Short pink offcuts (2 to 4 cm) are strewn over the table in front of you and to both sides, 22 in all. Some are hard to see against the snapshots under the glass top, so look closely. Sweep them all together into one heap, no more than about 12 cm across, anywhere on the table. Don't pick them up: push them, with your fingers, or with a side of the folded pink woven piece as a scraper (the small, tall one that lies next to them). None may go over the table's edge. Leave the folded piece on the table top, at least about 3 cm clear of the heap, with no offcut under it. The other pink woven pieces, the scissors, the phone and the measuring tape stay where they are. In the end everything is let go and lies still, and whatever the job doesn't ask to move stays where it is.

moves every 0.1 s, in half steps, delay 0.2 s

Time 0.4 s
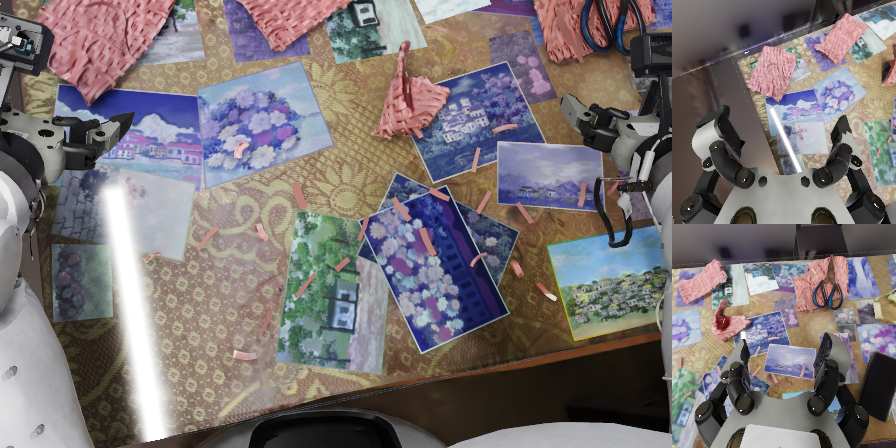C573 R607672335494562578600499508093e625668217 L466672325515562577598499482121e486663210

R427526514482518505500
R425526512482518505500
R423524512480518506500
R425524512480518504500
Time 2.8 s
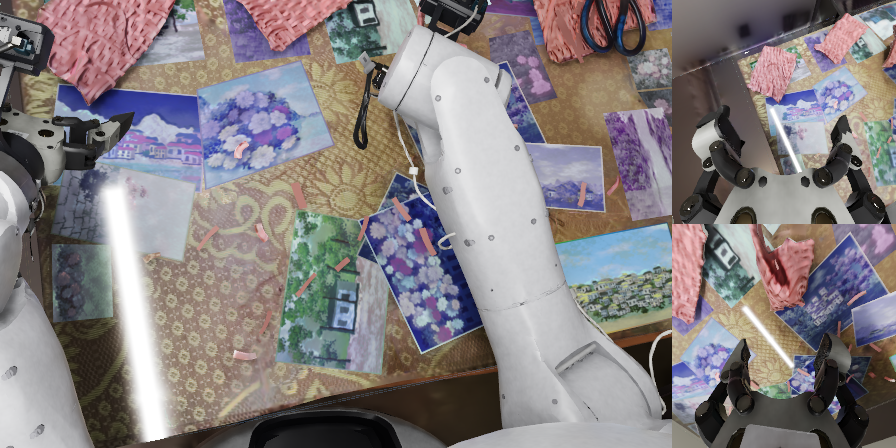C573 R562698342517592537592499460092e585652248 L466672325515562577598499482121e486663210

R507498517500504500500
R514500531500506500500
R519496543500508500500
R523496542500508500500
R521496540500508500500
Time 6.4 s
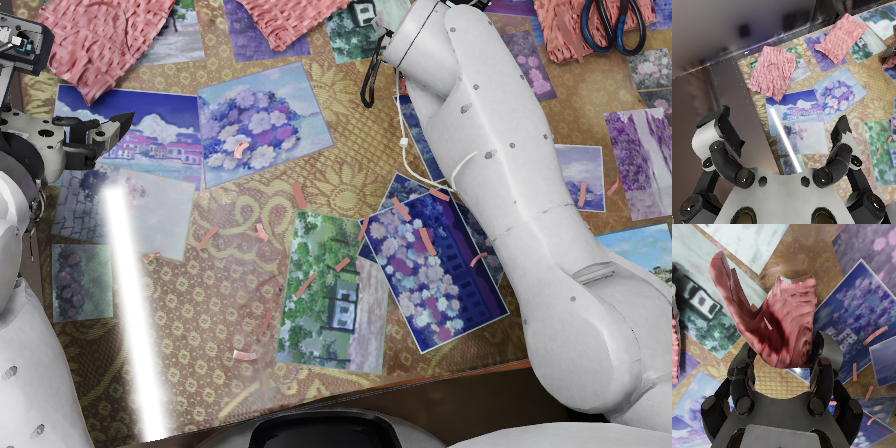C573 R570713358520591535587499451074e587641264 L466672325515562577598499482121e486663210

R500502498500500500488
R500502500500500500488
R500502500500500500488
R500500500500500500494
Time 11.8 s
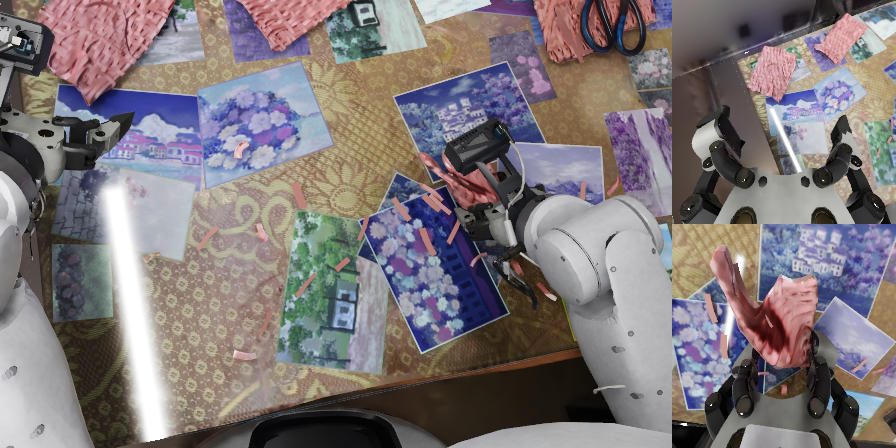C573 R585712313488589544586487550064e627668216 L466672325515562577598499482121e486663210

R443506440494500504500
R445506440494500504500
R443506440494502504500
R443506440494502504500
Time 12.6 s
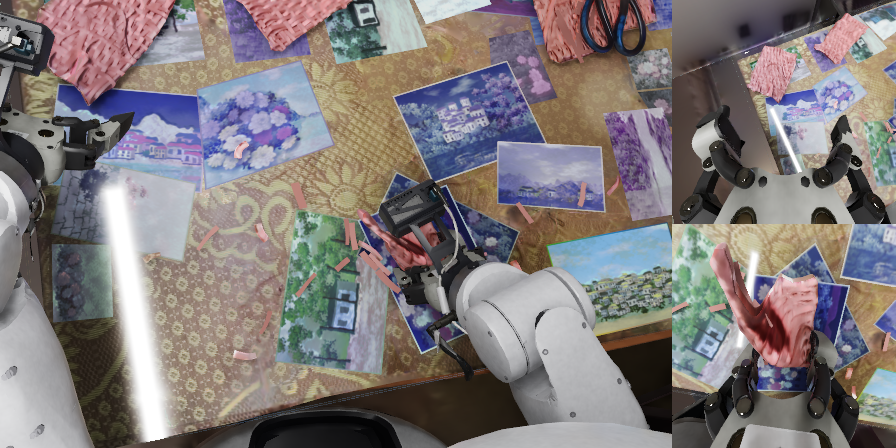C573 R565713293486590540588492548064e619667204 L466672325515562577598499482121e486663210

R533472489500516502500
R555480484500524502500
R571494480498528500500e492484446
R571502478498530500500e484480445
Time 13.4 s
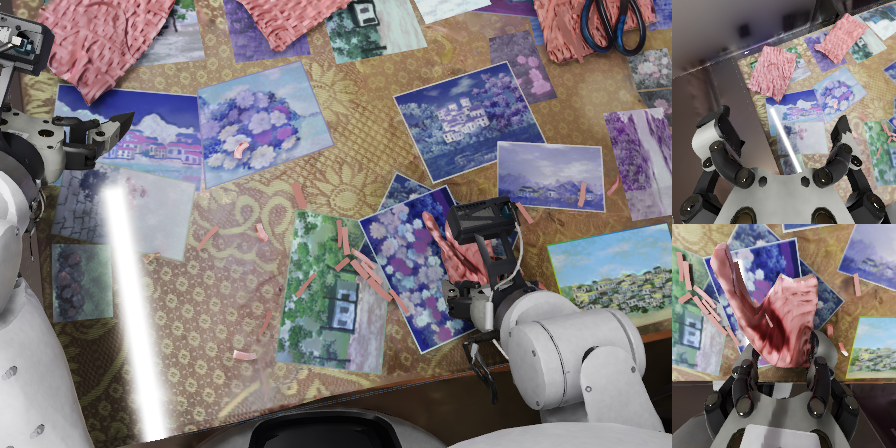C573 R582707287497590542598494519064e615663189 L466672325515562577598499482121e486663210

R571504480498530500500e471476458
R568504477498532502500
R570504476498530500500
R568504477498530500500
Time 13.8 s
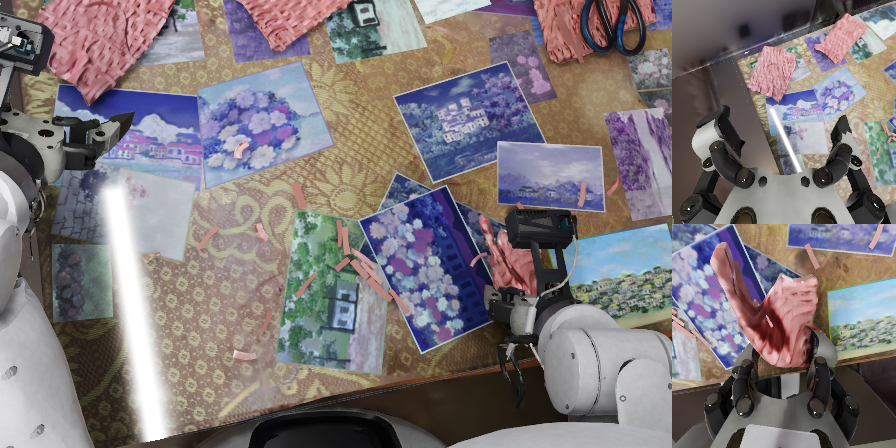C573 R596707284506590542600494499064e612659182 L466672325515562577598499482121e486663210

R567504479498530502500e478484480
R565504479498528502500e479486484
R541502485498518500500
R533508487498516500500
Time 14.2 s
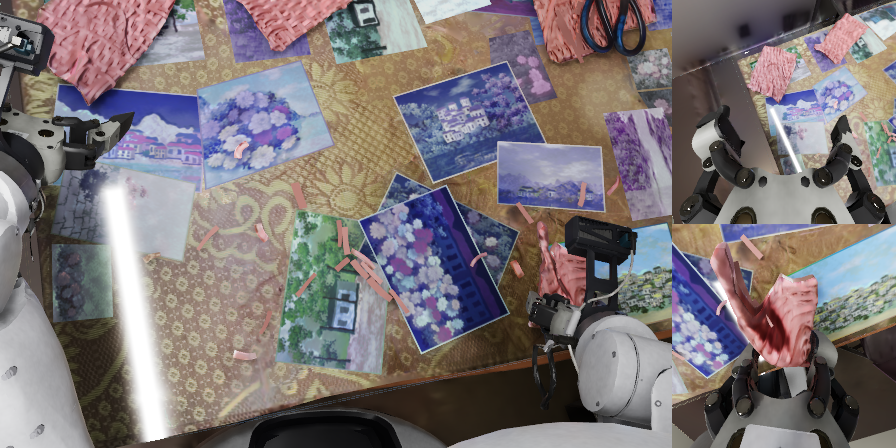C573 R610708281514591540597494478064e610656177 L466672325515562577598499482121e486663210

R535514487500516500500
R535516487498516500500
R527516486498512502500
R521512490498510502500
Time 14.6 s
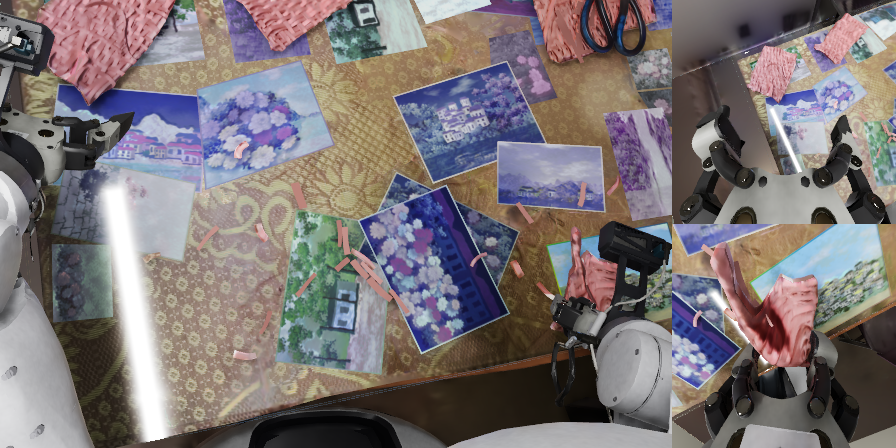C573 R618709279519590538594494467064e608655176 L466672325515562577598499482121e486663210

R519510490498508500500e512500497
R515510493498508500500e514502499
R510506495
R504510498
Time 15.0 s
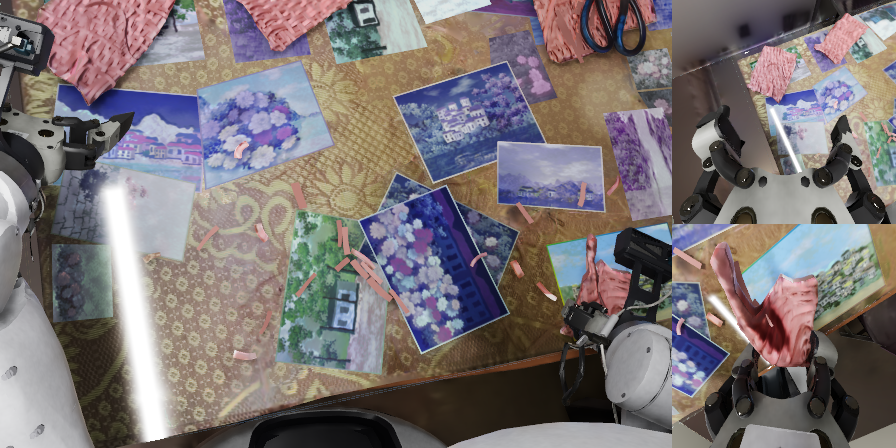C573 R622711278521591536592495460064e609655176 L466672325515562577598499482121e486663210

R504514498
R506516496
R504512496
R502508496
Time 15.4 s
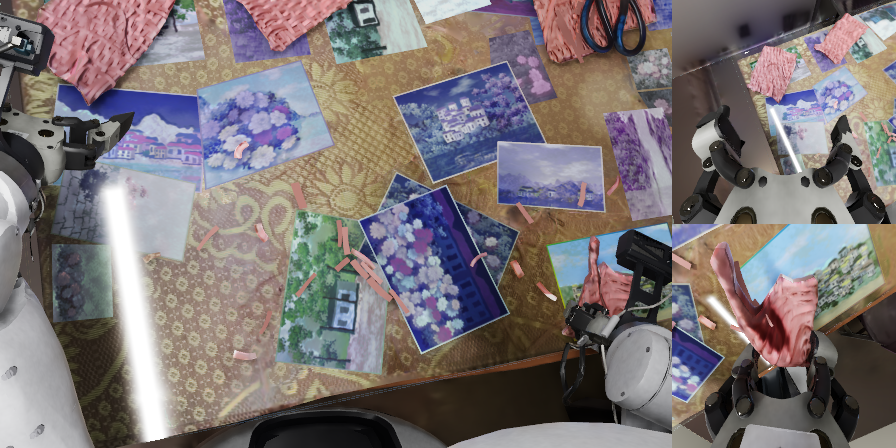C573 R623712278522591536591494459064e610655176 L466672325515562577598499482121e486663210

R500506496
R500506496
R500504496
R500504496
R500504496
R500504496
R500504496
R500504496
R482502501
R464502505500498500500
R438502509500490502500
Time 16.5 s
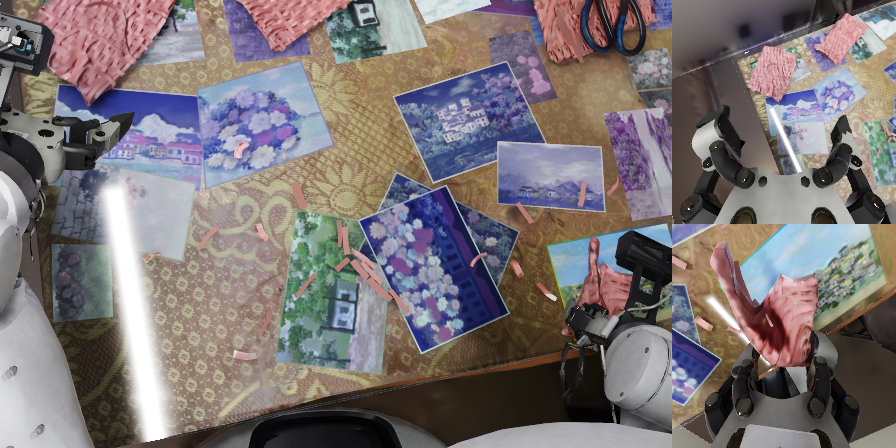C573 R624713278522591536591494459064e610655176 L466672325515562577598499482121e486663210

R425502514500484502500
R419500514498484502500
R419500512498478502500e507510513
R419500512500472504500e515510511
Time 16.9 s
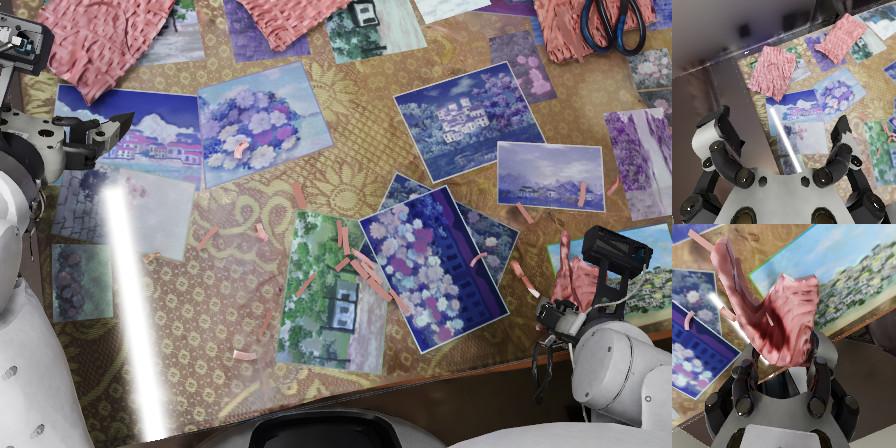C573 R613713279520590537594493465064e608656177 L466672325515562577598499482121e486663210

R429500510502464500500
R432500507500460500500
R438498503500460500500
R440498499500460500500
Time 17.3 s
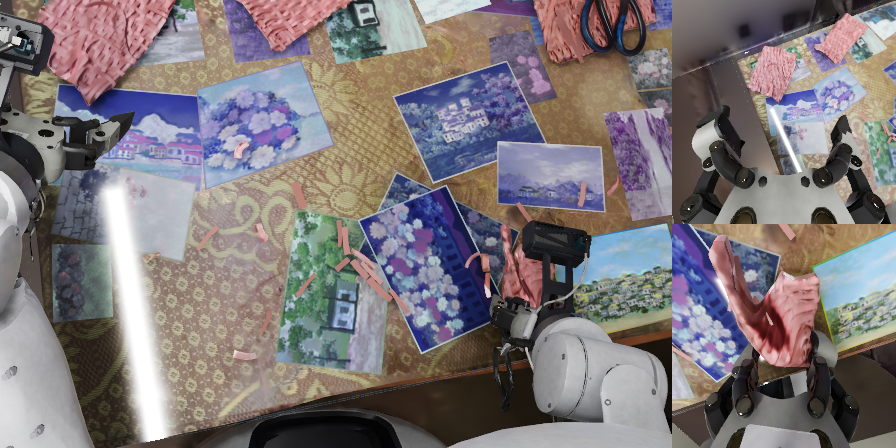C573 R599714281512591540598494483064e610657179 L466672325515562577598499482121e486663210

R441500493500460500500
R443498490502458500500e512500501
R449498488502464500500e506498496
R457498485500474502500
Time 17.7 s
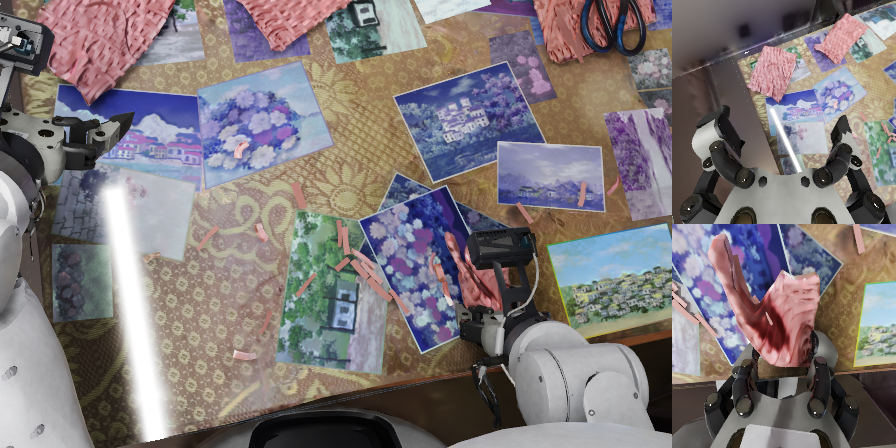C573 R585714280499591542599494516064e615659180 L466672325515562577598499482121e486663210

R482482495500486500500
R504468506
R532466530504504500500
R554474544504506500500e489508515
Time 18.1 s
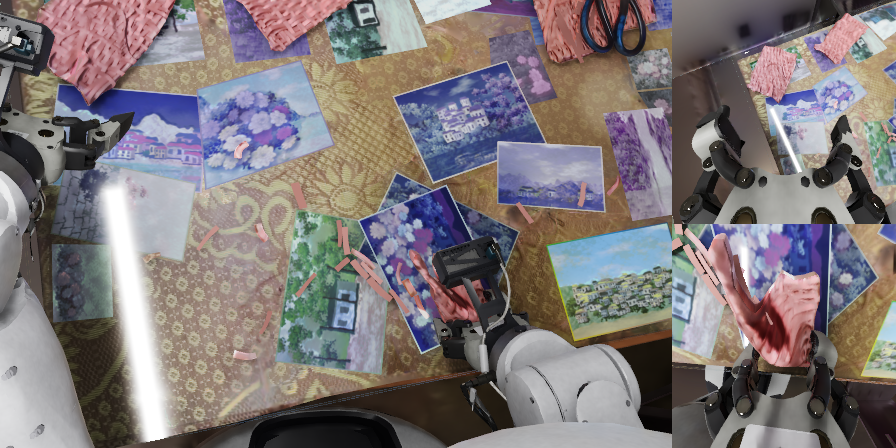C573 R579712277492592540595494531063e616659180 L466672325515562577598499482121e486663210

R560480546504506498500e487508517
R560486546504510500500
R562490545504508500500
R562492545504508498500
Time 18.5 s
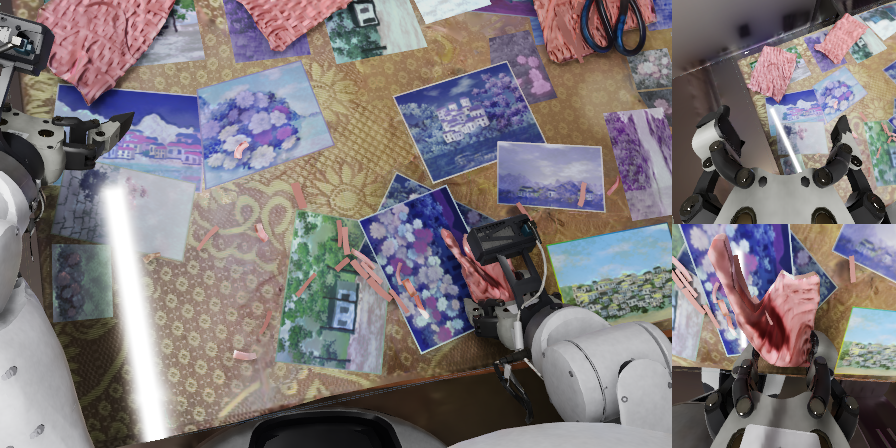C573 R589709284494591540596493529063e615660183 L466672325515562577598499482121e486663210

R562492545504508496500
R564492545504506498500e494514533
R562492545504506498500e494512533
R562494545504510498500
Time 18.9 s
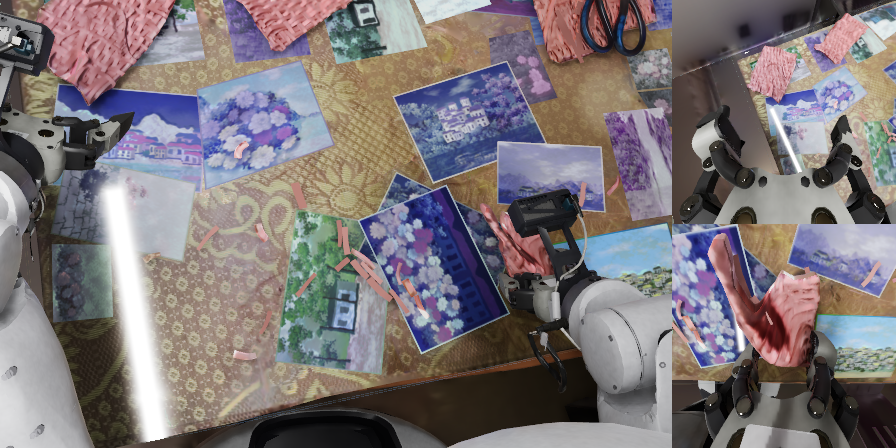C573 R601709292497591541597492524063e616663189 L466672325515562577598499482121e486663210

R562494547504508498500
R562492545504506498500
R562492545504506498500
R564492545504508498500
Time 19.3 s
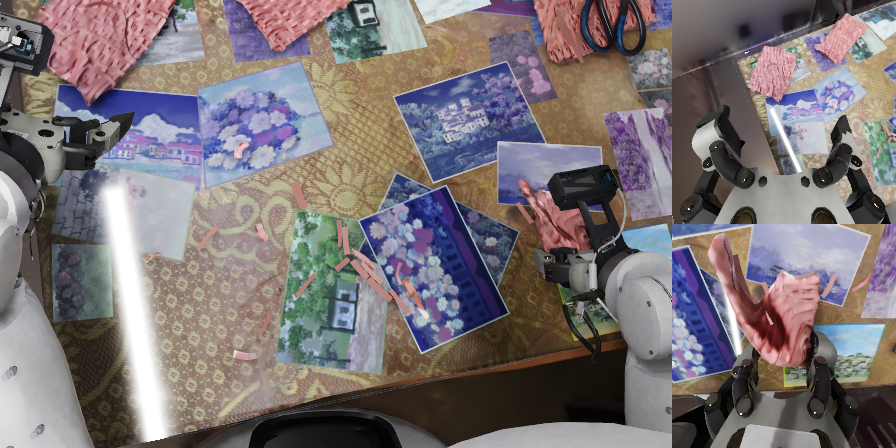C573 R614709299501591542598490519063e617665195 L466672325515562577598499482121e486663210

R564492543504508498500
R562492545502506498500
R564492545502506496500
R562490545504506496500
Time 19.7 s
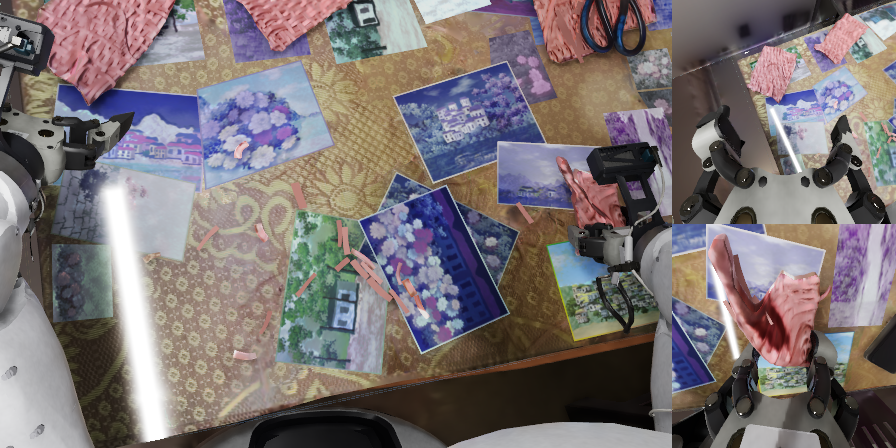C573 R624708306503590543598489515063e620667202 L466672325515562577598499482121e486663210

R562492545504506498500
R564492547504508498500
R564490545504508498500
R560500544504506498500
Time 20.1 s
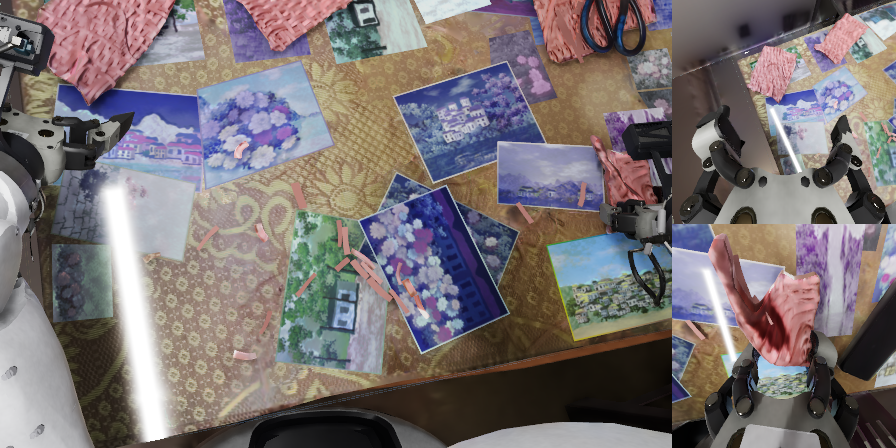C573 R636709314506590543599488511063e624668210 L466672325515562577598499482121e486663210

R560510546504506498500
R553512540502506498500
R532512526
R515514515
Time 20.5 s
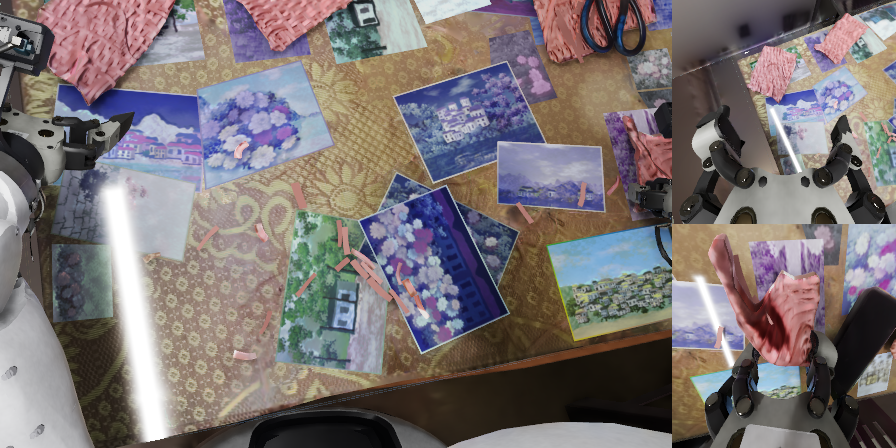C573 R650711322510590543599486506063e629668218 L466672325515562577598499482121e486663210

R488508501
R469500494502498500500
R443502484500496502500
R430502479500494502500
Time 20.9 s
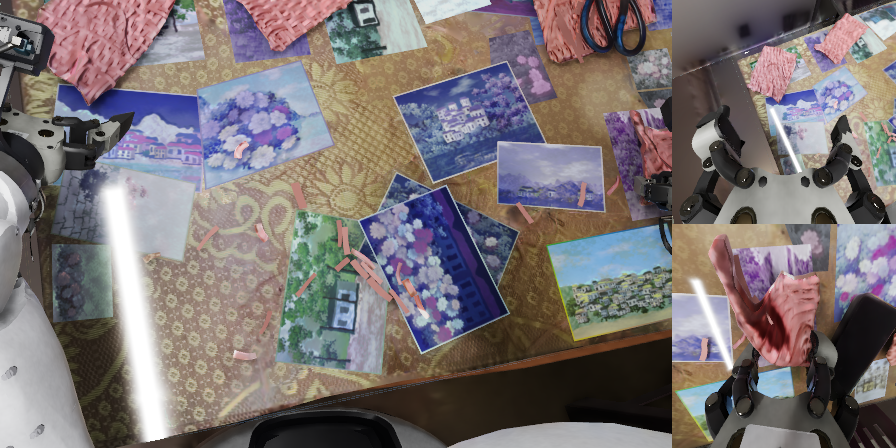C573 R652713325511589544599486504063e630668220 L466672325515562577598499482121e486663210

R426502478500494502500e484502473
R426502478498494502500e484502473
R426500476498494502500
R428500475498494502500
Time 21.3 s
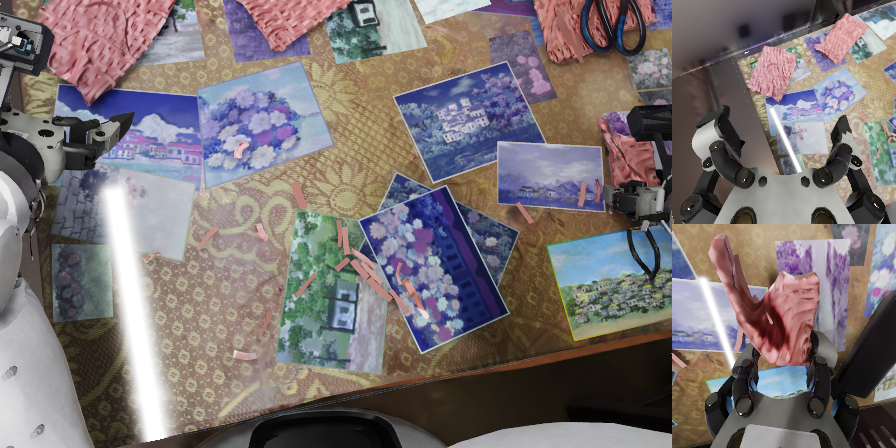C573 R639713321509589544599487507063e626668215 L466672325515562577598499482121e486663210

R428502475500494502500
R426500476500492504500
R426502474498492504500
R430500473498494502500
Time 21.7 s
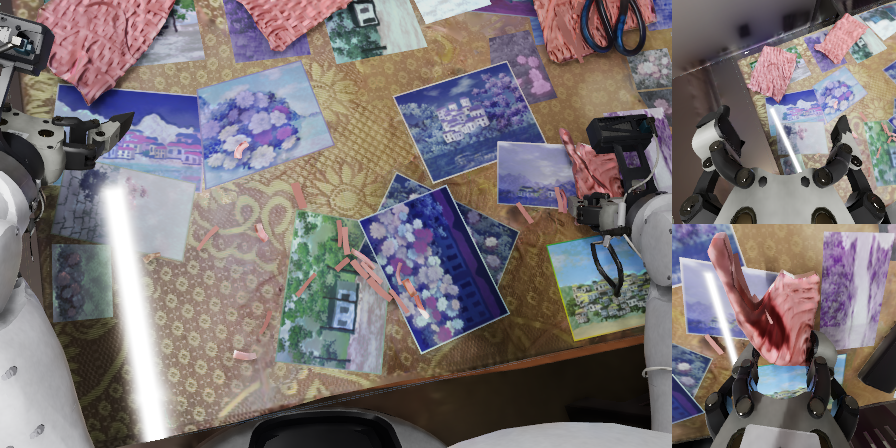C573 R626713316506590544599488511063e621668211 L466672325515562577598499482121e486663210

R428500472498492504500
R430500471500492504500
R432500471500492502500
R427500470498492504500
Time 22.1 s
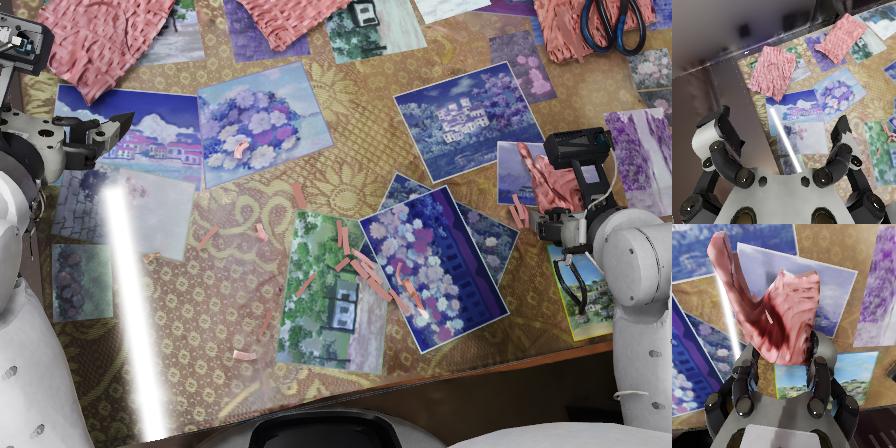C573 R612713311502590543598490517063e617668206 L466672325515562577598499482121e486663210

R429500469498492504500
R431500469498492502500
R429500467498492502500e466490473
R431500467498492504500e466488471
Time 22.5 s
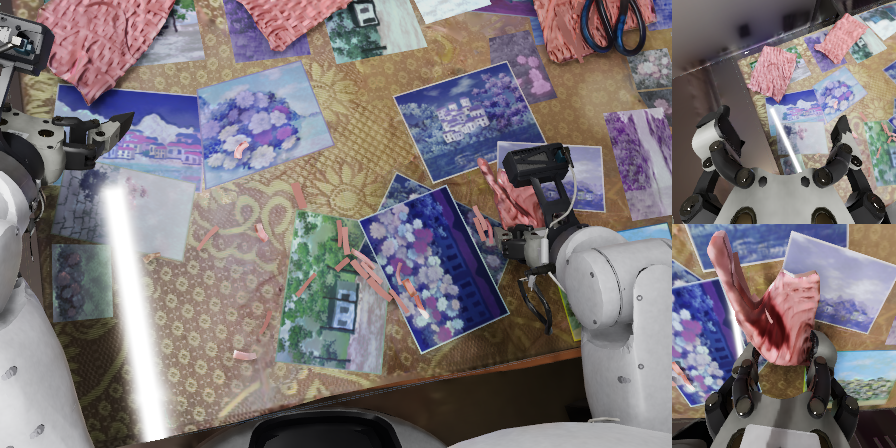C573 R599713305499590543597491522063e613667201 L466672325515562577598499482121e486663210

R431500463498494506500
R433500463498494504500
R433500465498494504500
R444500470
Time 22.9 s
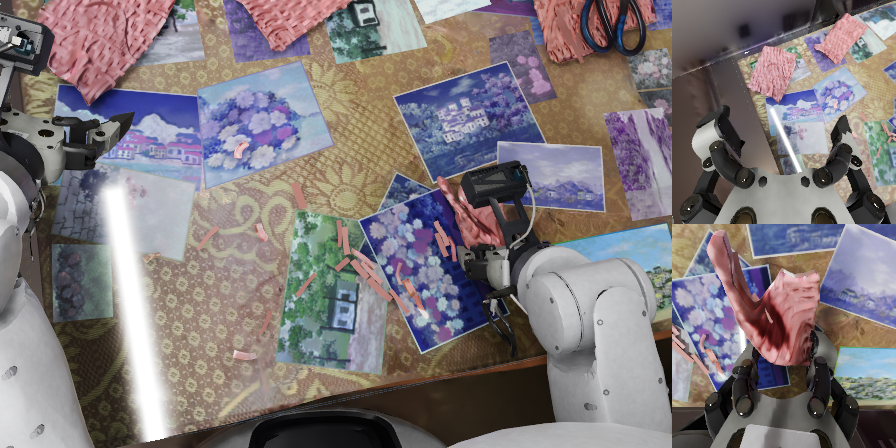C573 R586714299495591542596493526063e608665197 L466672325515562577598499482121e486663210

R454498473
R467482489500496500500
R476468504502492500500
R468464533506484500500
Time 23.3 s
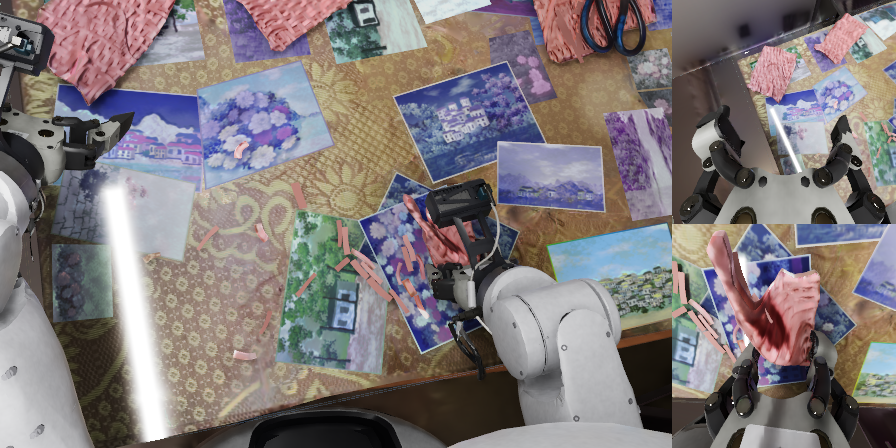C573 R576714293493591540596494529063e605664194 L466672325515562577598499482121e486663210

R456468550506476500500
R446478556506474500500
R446486558508474499500
R444490556506472500500
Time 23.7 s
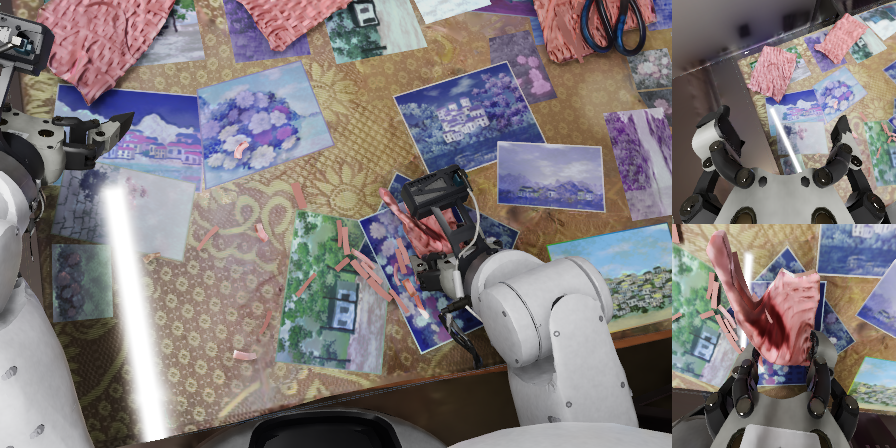C573 R570709298489591540591493541063e604665200 L466672325515562577598499482121e486663210

R444490556506472500500
R444488556508472499500
R446488556508472499500
R446488556506472500500e502498576
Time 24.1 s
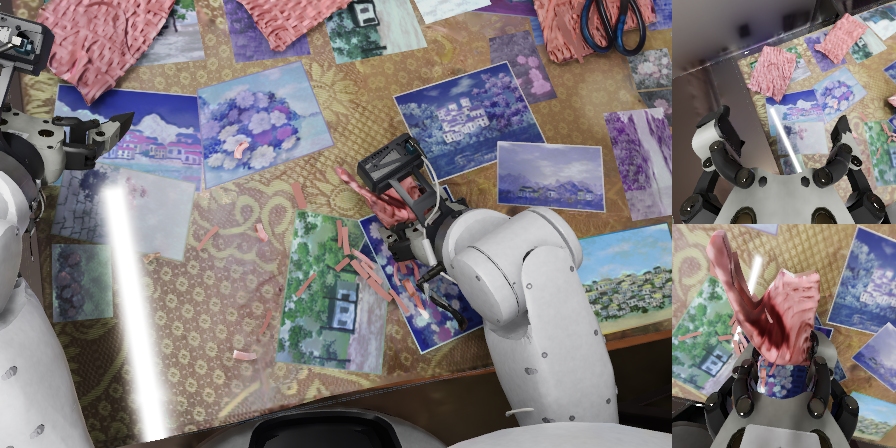C573 R559709308482590540580491559063e602667212 L466672325515562577598499482121e486663210

R444488556506472500500e504496580
R448488558508472497500
R448490558506472498500
R446488556506472500500
